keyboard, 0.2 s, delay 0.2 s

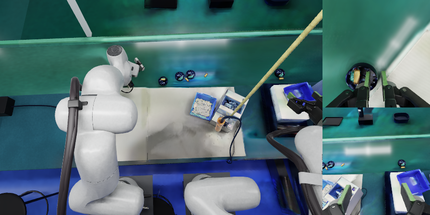R 527 734 306, -4 56 83, 100 1 4, 91. L -218 1100 527, 0 100 0, 60 0 -80, 23. Camera 1114, -2 95 33, 100 2 0

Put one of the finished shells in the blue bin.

L> x23
